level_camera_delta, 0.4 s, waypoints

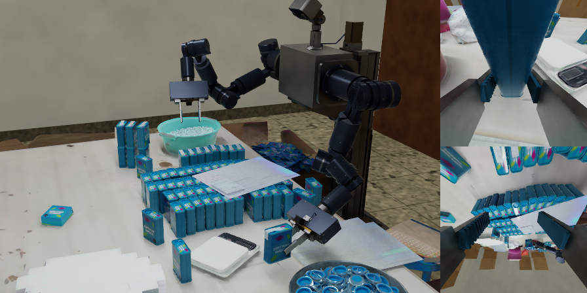R -123 599 1976, 7 87 -50, 99 0 14, 69. L 189 784 1278, -76 47 -45, -50 1 86, 34. Camera 864, 0 34 94, 100 0 0

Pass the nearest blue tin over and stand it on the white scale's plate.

R500500500500500500501 L380488521500521503484
